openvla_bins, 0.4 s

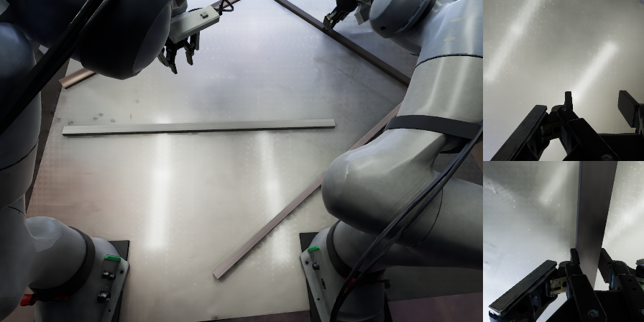R 321 -493 1071, -23 27 94, -75 57 -35, 27. L -174 -279 846, 0 55 83, -73 57 -37, 54. Camera 706, 2 -49 -87

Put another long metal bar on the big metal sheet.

128 128 128 128 128 128 0 144 167 112 117 112 56 149
